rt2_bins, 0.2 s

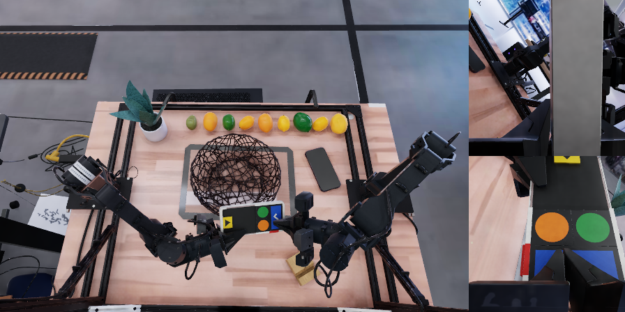R -155 -99 268, 27 82 -50, 84 6 54, 0. L -176 -3 251, 34 -94 1, -52 -18 83, 13. Camera -308 14 1038, 41 1 -91, 1 -100 0

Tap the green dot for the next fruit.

0 131 133 133 129 129 128 255 128 128 128 128 128 128 255
